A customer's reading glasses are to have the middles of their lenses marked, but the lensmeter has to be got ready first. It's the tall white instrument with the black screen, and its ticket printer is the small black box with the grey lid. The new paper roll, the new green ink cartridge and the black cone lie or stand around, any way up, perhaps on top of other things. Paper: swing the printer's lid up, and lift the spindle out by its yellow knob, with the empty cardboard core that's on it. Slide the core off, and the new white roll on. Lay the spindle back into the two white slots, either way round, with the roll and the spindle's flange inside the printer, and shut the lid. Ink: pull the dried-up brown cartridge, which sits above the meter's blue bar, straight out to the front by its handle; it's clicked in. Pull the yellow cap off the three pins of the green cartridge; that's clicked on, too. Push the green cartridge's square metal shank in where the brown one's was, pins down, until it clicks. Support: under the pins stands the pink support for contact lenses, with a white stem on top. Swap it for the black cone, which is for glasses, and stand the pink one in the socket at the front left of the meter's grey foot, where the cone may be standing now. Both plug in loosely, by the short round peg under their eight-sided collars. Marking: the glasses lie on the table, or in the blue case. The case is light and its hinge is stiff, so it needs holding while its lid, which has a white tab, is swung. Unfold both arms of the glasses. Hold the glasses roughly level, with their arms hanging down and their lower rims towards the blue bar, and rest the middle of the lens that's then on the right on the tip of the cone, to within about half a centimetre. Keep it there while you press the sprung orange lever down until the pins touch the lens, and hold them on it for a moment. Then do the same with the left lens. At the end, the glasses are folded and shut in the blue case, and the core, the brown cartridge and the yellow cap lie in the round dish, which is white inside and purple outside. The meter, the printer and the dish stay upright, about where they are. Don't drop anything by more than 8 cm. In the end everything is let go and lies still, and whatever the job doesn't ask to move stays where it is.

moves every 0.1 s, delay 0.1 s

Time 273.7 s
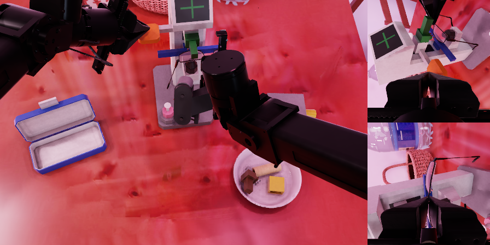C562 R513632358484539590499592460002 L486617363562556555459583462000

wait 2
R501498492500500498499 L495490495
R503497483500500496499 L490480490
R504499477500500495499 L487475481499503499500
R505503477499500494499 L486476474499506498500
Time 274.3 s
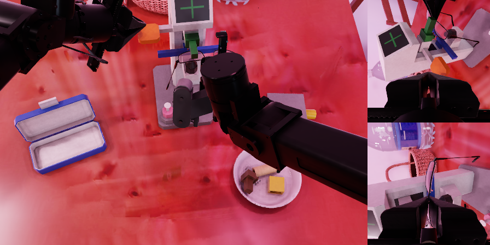C562 R513630353484538591500592461002 L484611360563555556459584464000

R505504481499500495499 L496500472497512497500
R505503485499500496499 L506521473497517496500
R504504491499500497499 L509526481497514497500
R504504490499500497499 L509523482499514496500
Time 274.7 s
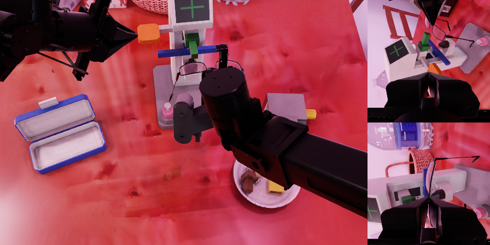C562 R514629348485539591503592461002 L483614351572554543456584467000

R504503486500500497499 L510523481500516495500
R503503488 L508520483499513496500
R504502481499499497499 L509521482499514496500
R506501471499499496499 L510526480500516495500
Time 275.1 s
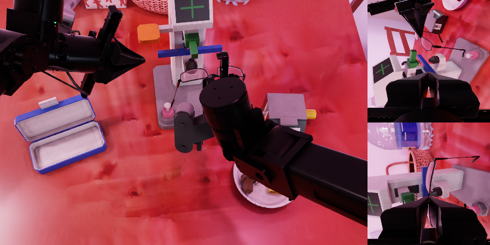C562 R514629343486539591505592462002 L486621345581551530455586475000

R505501475499499497499 L508523482499513496500
R501501479499494499499 L508522482499514495500
R500500479499488500499 L510524480500517494500
R497499482499488500499 L508523482498514496500
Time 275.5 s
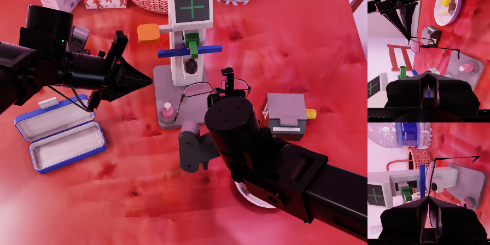C562 R516627334481539590508592462002 L489631338587547514456588482000

R493499485499486501499 L508522481499514496500
R492500485499484502499 L510525478499516495500
R493500488499486501499 L508523480497514495500
R493499488499485502499 L508523479497514495500
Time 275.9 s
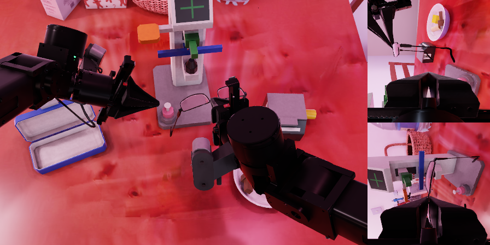C562 R513626328464538585511592463002 L492641333590543499457589487000

R493499486499483502499 L509524477498516494500
R493499488499486501499 L508521479498514496500
R492498486499485502499 L506516482498512496500
R492499483499482502499 L506513484499511495500
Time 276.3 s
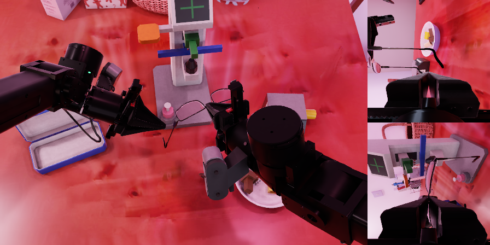C562 R511624324449537578514592464002 L494649327590540484459591494000

R491498480499478503499 L505509487498507496500
R490498480499477503499 L503502492498504498500
R490498479499477503499 L501498496
R490498479499478503499 L500498496
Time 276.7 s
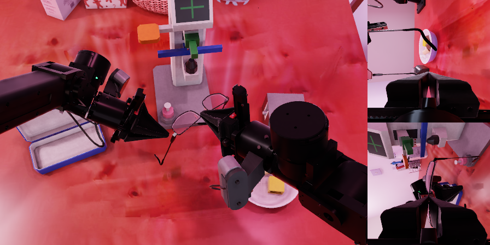C562 R508621318429535562517593467002 L495651325590538479460592497000

R494501484499485502499 L500499496
R495501486499487501499 L501499497
R495501487499487501499 L501499497
R495500487499487501499 L501499497
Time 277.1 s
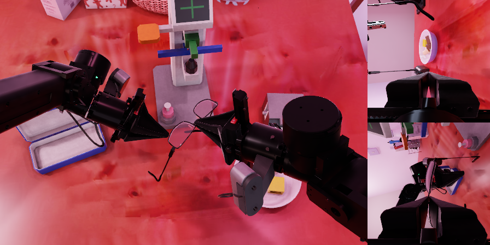C562 R506620313419532548519593470002 L495651325590538478460592497000

R496500489499490501499 L501499497
R497500490499491501499 L501499497
R497500491499490501499 L501499497
R496500490499489501499 L501499497
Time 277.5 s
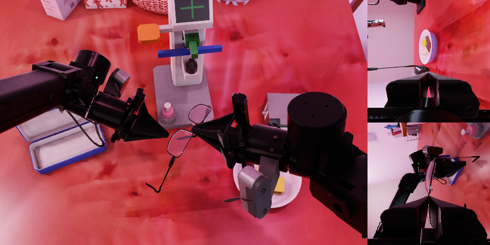C562 R505619310413530539520594471002 L495651325590538478460592496000

R496500490499490501499 L500499497
R498501492499493500499 L500499498
R499502496499496500499
R500503497
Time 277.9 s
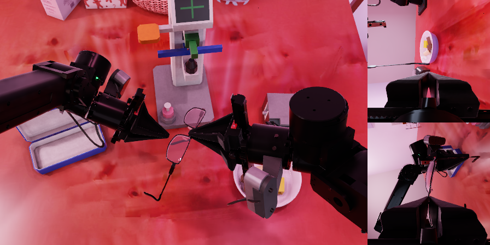C562 R504619308410529532521594472002 L495651324590537477461592495000

R500503498
R500502498
R500502498
R500503498
R500503498
R500502498
R500502498
R500503498
R500503498
R500503498
R500502498 L508504498501500501500
R500502498 L517507497501500502500
R500502498 L515505491
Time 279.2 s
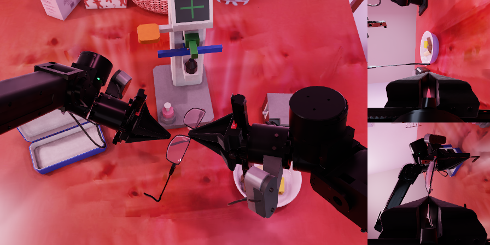C562 R504619308410529531521594472002 L498652323590537476461592495000

R500502498 L507500488501499503500
R500503498 L497495484501498502500
R500502498 L492493481
R500502498 L491488478
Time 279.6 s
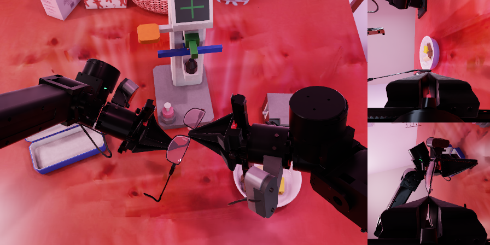C562 R504619308410529531521594472002 L498651316590538477460591495000

R500502498 L490484477
R500502498 L490478475
R500503498 L490475475
R500502499 L492471478
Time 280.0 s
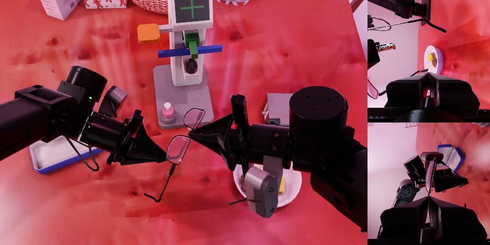C562 R504619308410529531521594472002 L495642308590538478460592496000

R500502499 L494469480
R500502499 L497466484
R500502500 L499463489
L501466494
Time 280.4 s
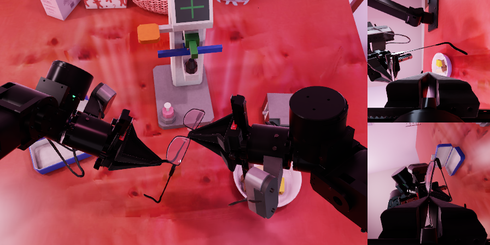C562 R504619308409529531521594472002 L494628302590538478460592496000

R501502500 L502471497
L502476499
L502479501
R500502499 L501489501
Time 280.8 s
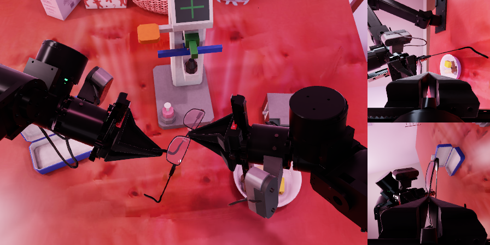C562 R504619308409529531521594472002 L495618301590538477460592496000

L500497500
L490499501
L480497503
L478510497
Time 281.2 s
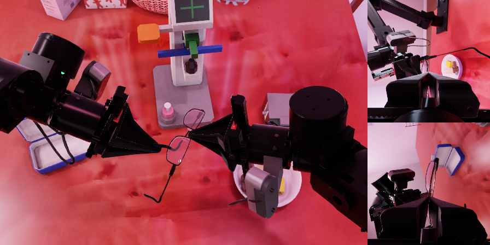C562 R504619308409529531521594472002 L492616302589539478459591495000

L482524488
L487526487
L489526488
L490529488
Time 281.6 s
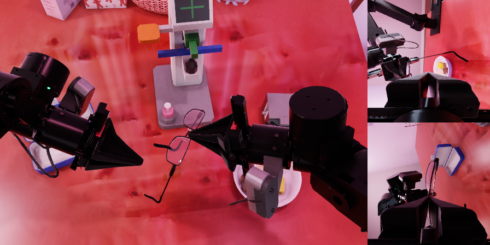C562 R504619308409530531521594472002 L486626298589539477459591494000

L490533486
L494520492
L495520492
L495527489
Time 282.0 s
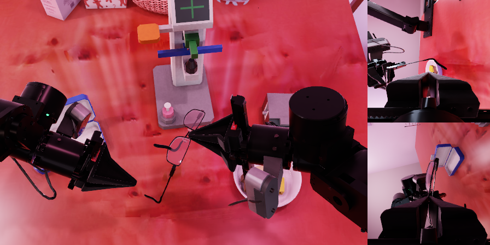C562 R504619308410530531521594472002 L483636294589539477459591495000

L496522491
L507513495
L516511496
L518511502
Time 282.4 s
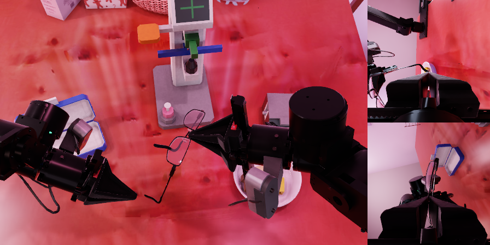C562 R504619308409530530521594472002 L485643290589538477460591495000

L516509513
L513508521
L510505526
L510501531
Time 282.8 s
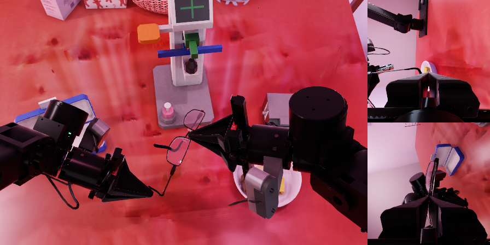C562 R504619308409530530521594472002 L490646296589538477460591495000

L512499534
L513493534
L513489534
L508492522
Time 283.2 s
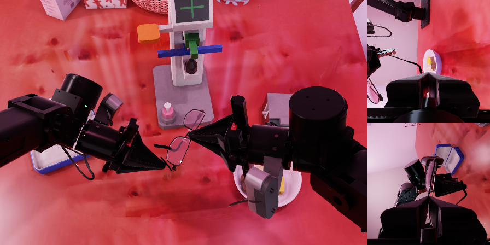C562 R504619308409530530521594472002 L495643309590538478460592496000

L508489520
L511482524
L513473526
L512471522
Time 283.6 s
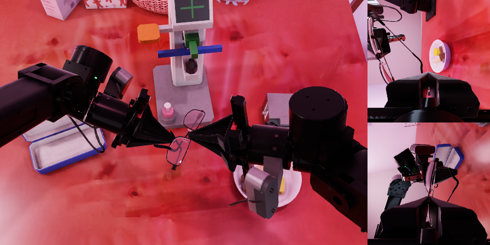C562 R504619308409530530521594472002 L500636318590538478460592497000

L509473515
L507475511
L505478507
L505480505
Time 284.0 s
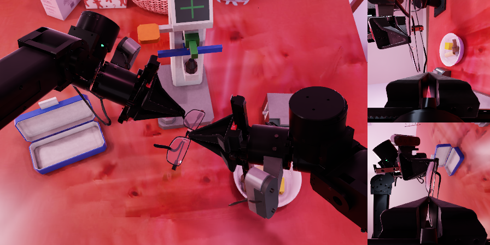C562 R504619308409530530521594472002 L503625324590538478460592497000

L502490502
hold
hold
hold
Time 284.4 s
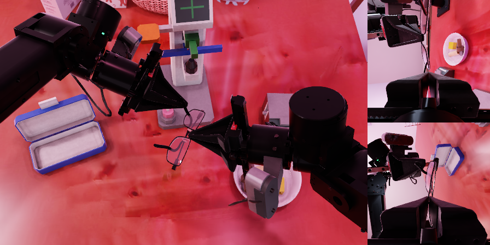C562 R504619308409530530521594472002 L504622324589539478460591496000

hold
hold
L490497503
L480492505
